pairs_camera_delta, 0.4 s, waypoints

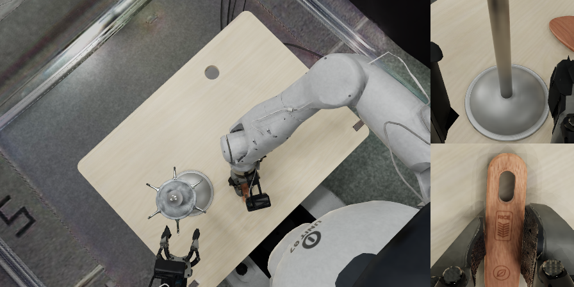R 96 146 1056, 12 59 80, -97 24 -4, 23. L -87 227 853, 9 -95 30, 99 11 4, 65. Camera 1082, 0 -13 -99

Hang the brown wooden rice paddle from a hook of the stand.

R: position x=+1 y=-3 z=-25 rotation rx=+0.0 ry=+0.1 rz=-0.1 grip=-23 | L: position x=-1 y=+0 z=+0 rotation rx=-0.1 ry=+0.0 rz=+0.0 grip=+1
